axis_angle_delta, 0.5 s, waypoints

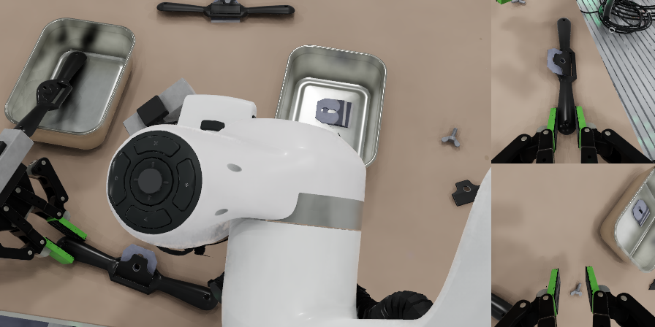R 347 -19 71, 46 -12 -88, 57 -72 40, 36. L 301 188 17, -18 -68 -71, -96 27 -1, 26. Camera -35 -59 752, 54 5 -84, 10 -99 0

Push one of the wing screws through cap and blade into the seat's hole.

right position: 4.5 -7.8 0.6; rotation: -0.32 0.33 0.89 36.1; gripper: 3.6
left position: 0.0 0.0 0.0; gripper: 0.8
